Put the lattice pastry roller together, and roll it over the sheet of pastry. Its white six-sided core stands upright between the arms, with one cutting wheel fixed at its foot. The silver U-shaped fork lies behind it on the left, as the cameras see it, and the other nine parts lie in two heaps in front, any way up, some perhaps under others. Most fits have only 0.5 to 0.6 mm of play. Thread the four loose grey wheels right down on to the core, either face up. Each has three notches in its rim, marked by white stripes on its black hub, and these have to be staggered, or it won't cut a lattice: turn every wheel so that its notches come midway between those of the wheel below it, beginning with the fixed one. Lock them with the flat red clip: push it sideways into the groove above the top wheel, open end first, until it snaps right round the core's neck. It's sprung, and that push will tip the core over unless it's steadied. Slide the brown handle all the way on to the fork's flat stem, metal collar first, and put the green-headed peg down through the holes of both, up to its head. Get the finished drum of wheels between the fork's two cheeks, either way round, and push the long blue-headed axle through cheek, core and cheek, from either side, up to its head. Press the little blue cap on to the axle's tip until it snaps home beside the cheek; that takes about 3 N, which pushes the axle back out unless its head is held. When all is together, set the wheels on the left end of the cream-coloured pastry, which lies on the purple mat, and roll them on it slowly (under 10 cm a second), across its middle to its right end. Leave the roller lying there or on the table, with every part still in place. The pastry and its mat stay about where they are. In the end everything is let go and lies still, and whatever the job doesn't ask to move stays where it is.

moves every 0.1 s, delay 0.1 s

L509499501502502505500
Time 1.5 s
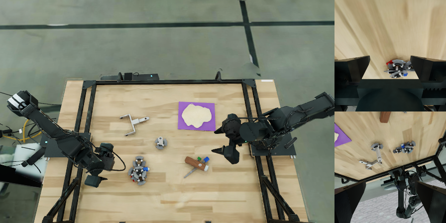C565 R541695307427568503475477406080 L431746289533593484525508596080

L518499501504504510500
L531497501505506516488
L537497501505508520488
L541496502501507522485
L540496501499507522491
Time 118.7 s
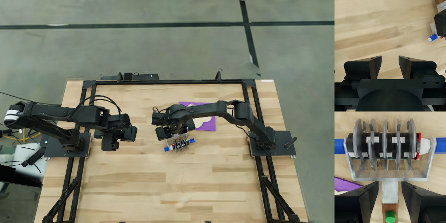C565 R505755336501600503405502468036 L448727323525597503596476483033

R501502500
R500501500500499500464
R500501500500499501464
R500501500500500500477
R501501500500500500477
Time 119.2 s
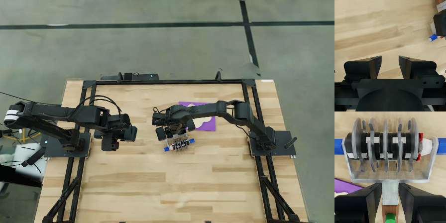C565 R505756336500600503405501468024 L448727323525597503596476483033

R500500500500500500477
hold
hold
hold
hold
R500494501
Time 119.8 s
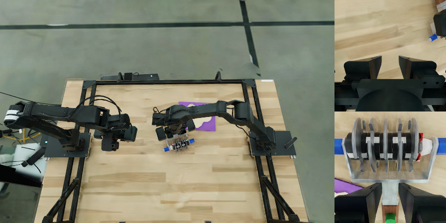C565 R505756336500600503405501468024 L448727323525597503596476483033

R500488502
R498485512500487504490
R497485520501473508490
R495487526502466511490
R495488527503466511490
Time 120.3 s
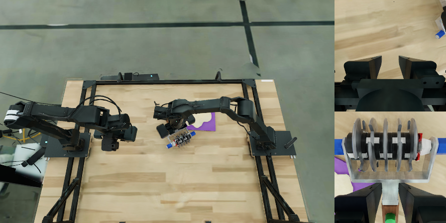C565 R505752341494600503415496447024 L448727323525597503596476483033

R495488527505466510490
R495488528507466510490
R495487528509466511490
R495487528510467511490
R495488526513467510490
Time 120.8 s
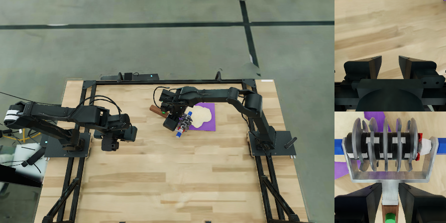C565 R503747355475597501461491408024 L448727323525597503596476483033

R496491523514467510490
R497498515509480506490
R498505509503493503490
R498503504
hold
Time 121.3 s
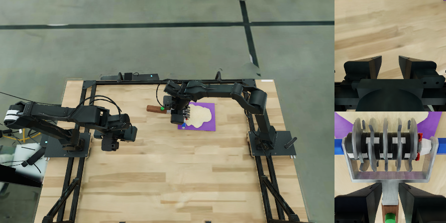C565 R503747363464593503495501400024 L448727323525597503596476483033

R498497500
R498496500
R498496500
R499497501
hold
